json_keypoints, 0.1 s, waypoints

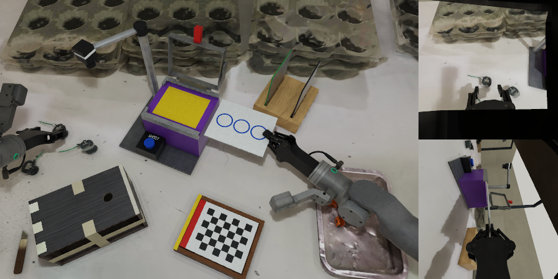R 509 -128 114, 71 71 0, 1 -1 100, 4. L 558 426 75, 71 -7 -70, -10 -100 0, 57. Camera 125 21 752, 51 -1 -86, -3 -100 0
{"right": {"points": [423.9, -212.8, 113.7, 508.9, -128.1, 101.6, 509.0, -128.2, 125.4]}, "left": {"points": [472.7, 434.8, 159.1, 553.8, 387.8, 74.8, 561.5, 464.5, 74.7]}}

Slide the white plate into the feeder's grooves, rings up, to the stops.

{"right": {"points": [433.9, -192.9, 114.2, 518.2, -107.5, 104.1, 518.3, -107.6, 124.1]}, "left": {"points": [473.3, 434.0, 159.7, 553.9, 387.2, 74.6, 561.6, 465.1, 75.2]}}
